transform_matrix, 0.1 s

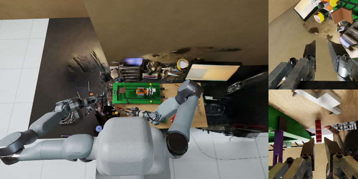R 257 53 210, 31 79 -53, -93 36 0, 17. L 337 209 398, 36 -90 -25, 40 39 -83, 20. Camera 60 -28 1460, 29 0 -96, -3 -100 -1
right matrix: -0.194 -0.931 0.308 0.257 -0.498 0.364 0.787 0.053 -0.845 -0.001 -0.534 0.210; gripper: 0.017
left matrix: -0.842 0.404 0.358 0.337 -0.193 0.395 -0.898 0.209 -0.504 -0.825 -0.254 0.398; gripper: 0.020

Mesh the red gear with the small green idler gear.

right matrix: -0.191 -0.934 0.302 0.262 -0.500 0.357 0.789 0.067 -0.845 0.000 -0.535 0.201; gripper: 0.036
left matrix: -0.841 0.404 0.359 0.337 -0.194 0.395 -0.898 0.209 -0.505 -0.825 -0.254 0.398; gripper: 0.019
